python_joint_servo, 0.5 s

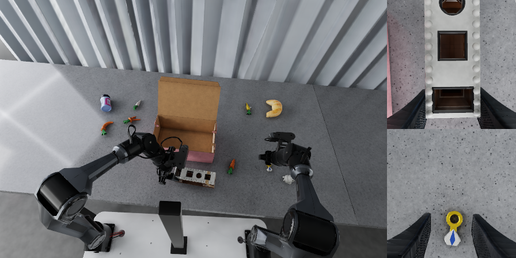R joints -15 80 -50 5 45 -19, 296 -363 53, 38 0 -92, -1 -100 0, 41. L joints -36 95 -64 -32 57 79, 217 21 59, -5 -46 -89, -98 18 -3, 46. Camera -100 -31 834, 56 -1 -83, 3 -100 3
right.servo_j([-0.266, 1.400, -0.875, 0.081, 0.781, -0.331])
right.gripper.move(0.041)
left.servo_j([-0.625, 1.660, -1.117, -0.555, 0.997, 1.378])
left.gripper.move(0.046)

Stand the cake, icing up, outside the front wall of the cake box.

right.servo_j([-0.269, 1.400, -0.871, 0.073, 0.781, -0.328])
right.gripper.move(0.040)
left.servo_j([-0.628, 1.643, -1.116, -0.550, 1.041, 1.373])
left.gripper.move(0.000)
